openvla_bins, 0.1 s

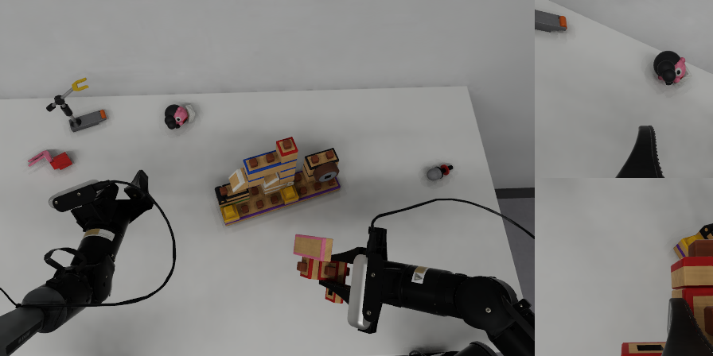R 94 140 657, -75 -3 66, 13 -99 11, 31. L -255 9 787, 5 -67 74, 91 -27 -31, 60. Camera 853, 1 -43 -90

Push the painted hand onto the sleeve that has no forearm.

128 128 128 128 128 128 51 119 126 132 125 121 124 155
